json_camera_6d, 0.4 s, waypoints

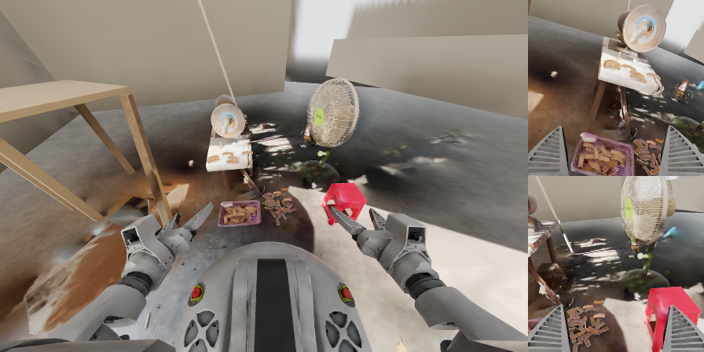R 300 120 503, 2 -34 94, 100 3 -1, 119. L -243 123 512, 1 -34 94, 94 -32 -13, 119. Base. Camera 978, 0 -74 -67
{"right": {"position": [0.300, 0.120, 0.503], "rotation": [0.027, -0.940, -0.339, 0.999, 0.032, -0.010], "gripper": 0.119}, "left": {"position": [-0.243, 0.123, 0.512], "rotation": [-0.340, -0.884, -0.320, 0.940, -0.316, -0.125], "gripper": 0.119}, "base": [0.000, 0.000, 0.000]}

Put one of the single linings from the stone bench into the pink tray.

{"right": {"position": [0.300, 0.120, 0.503], "rotation": [0.027, -0.940, -0.339, 0.999, 0.032, -0.010], "gripper": 0.119}, "left": {"position": [-0.242, 0.123, 0.512], "rotation": [-0.340, -0.885, -0.319, 0.940, -0.316, -0.125], "gripper": 0.119}, "base": [0.019, 0.001, -0.030]}
